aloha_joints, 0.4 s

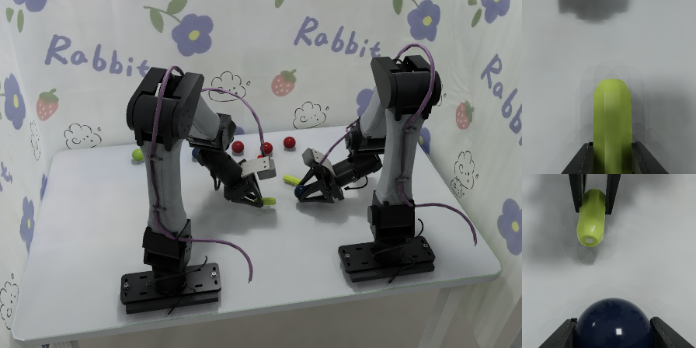R joints -3 100 31 -21 -60 -90, 218 -97 36, 6 87 -49, 100 -7 0, 35. L joints -26 98 44 -26 37 67, 213 15 33, -14 -60 -78, -99 12 8, 17. Camera -660 162 864, 75 -13 -65, -17 -99 0
[-0.446, 1.710, 0.764, -0.449, 0.648, 1.162, 0.19, -0.061, 1.751, 0.539, -0.359, -1.055, -1.567, 0.39]

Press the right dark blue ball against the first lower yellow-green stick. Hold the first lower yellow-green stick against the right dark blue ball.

[-0.472, 1.650, 0.691, -0.317, 0.594, 1.048, 0.04, 0.008, 1.808, 0.447, -0.083, -1.104, -1.426, 0.26]
